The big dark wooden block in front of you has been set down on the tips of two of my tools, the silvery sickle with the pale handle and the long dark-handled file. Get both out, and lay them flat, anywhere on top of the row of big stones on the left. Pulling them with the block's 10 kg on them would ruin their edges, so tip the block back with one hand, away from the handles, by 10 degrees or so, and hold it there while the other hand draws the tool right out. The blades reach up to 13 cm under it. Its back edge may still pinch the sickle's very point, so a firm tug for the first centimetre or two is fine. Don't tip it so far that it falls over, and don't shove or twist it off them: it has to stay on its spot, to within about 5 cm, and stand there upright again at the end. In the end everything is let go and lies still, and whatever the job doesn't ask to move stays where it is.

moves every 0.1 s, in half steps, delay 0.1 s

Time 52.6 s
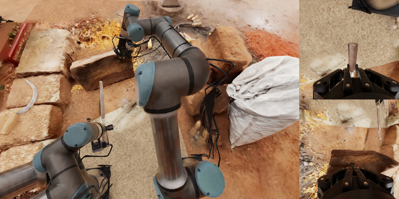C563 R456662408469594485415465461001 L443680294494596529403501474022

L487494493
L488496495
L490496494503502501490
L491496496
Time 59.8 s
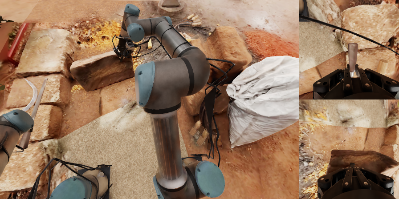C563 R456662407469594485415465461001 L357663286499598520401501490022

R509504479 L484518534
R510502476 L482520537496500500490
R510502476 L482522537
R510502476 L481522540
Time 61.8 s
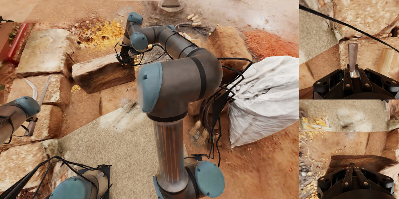C563 R460666397469594485415466461001 L349674302499599515401501490022

R502502495 L498512508
R503502494 L497510506
R502502495 L497510506498500501490
R502502495 L498508505
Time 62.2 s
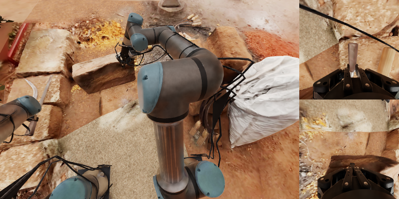C563 R460666396469594485415466461001 L349675303499599515401501490022

R503502496 L497508504
R503502496 L499508503497500499490
R503502496 L499508503
R503502496 L499508503
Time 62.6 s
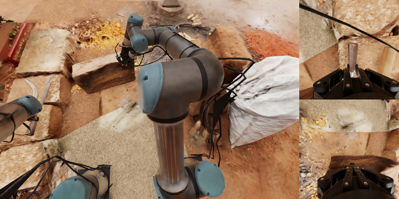C563 R461667396469594485415466461001 L349676303499599514401500490022

R503502496 L499510503
R503502496 L499510503498500501490
R503502496 L499510503
R503502496 L500508504498500501490
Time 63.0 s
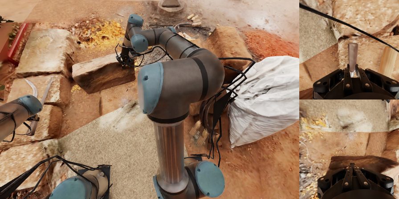C563 R461667395469594485415466461001 L348677304499599513401501490022

R503502496 L499508503
R503500496 L501508502
L501506502
L501504502
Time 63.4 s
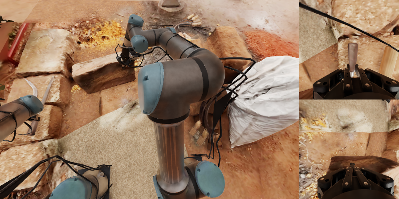C563 R461667395469594485415466461001 L348678304499599513401500490022

hold
hold
R500500500500500500540 L500502500498500501540
R500500500500500500540 L500502500498500501540
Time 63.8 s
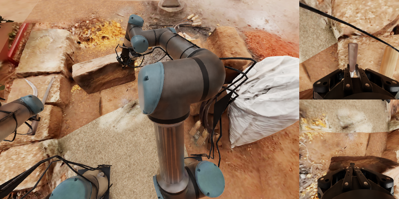C563 R461667395469594485415466461001 L348678304499599513401500490022

R500500500500500500540 L500500500498500501540
R500500500500500500540 L500500500498500501540
R500500500500500500540 L499500498499500498535
R500500500500500500534 L499500498499500498520
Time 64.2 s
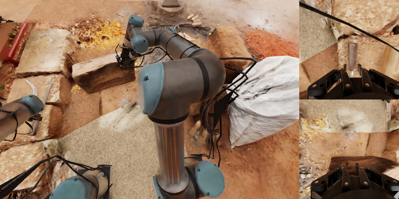C563 R461667395469594485415466461041 L348678304499599512401500490058

R500500500500500500522
R500500500500500500522
R500500500500500500511
hold
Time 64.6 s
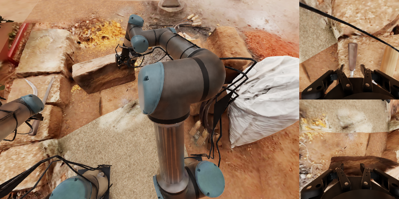C563 R461667395469594485415466461063 L348678304499599512401500490062

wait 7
R502492492 L500488500
R506484483 L501476497
R510476476 L500464496
R513472470 L502456495
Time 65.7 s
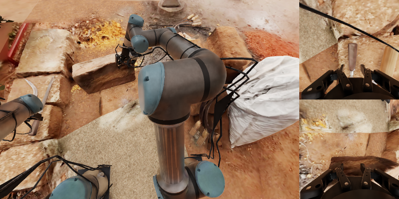C563 R462666393469594486415466461063 L348677304500599512401501490062

R514470467 L501452493
R513468465 L501450493
R513468465 L501450493
R515466465 L501448493
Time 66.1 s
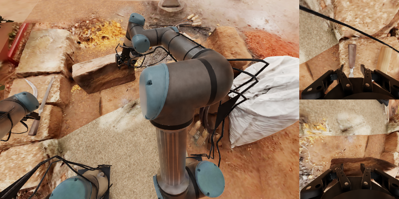C563 R463662390469594486415466461063 L349671303499599512401501490062

R511474471 L499458494
R511472474 L499458494
R510468476 L499458494
R510464476 L499456494
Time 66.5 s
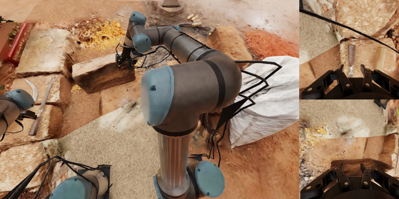C563 R464659386469594486415466461063 L348666302499599512401501490062

R510460476 L501452493
R510458476 L501450493
R510458476 L501450493
R510458476 L501450493
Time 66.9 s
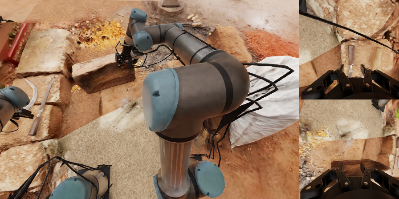C563 R466654384469594486415466461063 L348660302499599512401501490062

R510458476 L501450493
R508466482 L500458496
R507476487 L500470496
R504486491 L501482497
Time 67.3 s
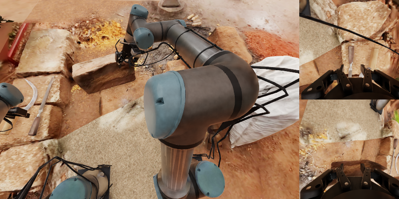C563 R467649381469594486415466461063 L349655301499599512401501490062

R502492495 L499490498
R501496497 L500494500
L500496500
hold
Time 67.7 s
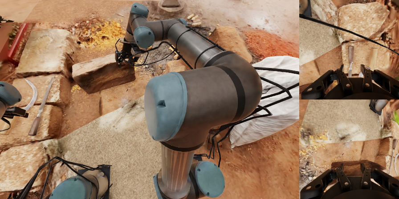C563 R467648381469594486415466461063 L349654301499599512401501490062

hold
hold
hold
hold
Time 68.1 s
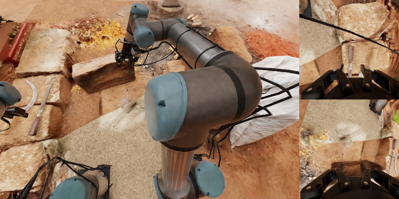C563 R467648381469594485415465461063 L349654301499599512401501490062

hold
hold
hold
hold
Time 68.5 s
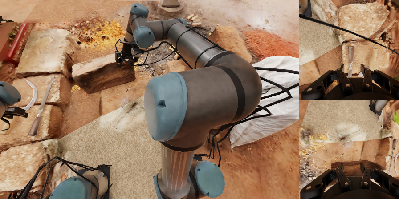C563 R467648380469594485415465461063 L349654301499599512401501490062

hold
hold
hold
hold
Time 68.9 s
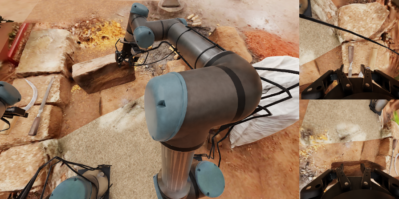C563 R467648381469594485415466461063 L349654301499599512401501490062

done
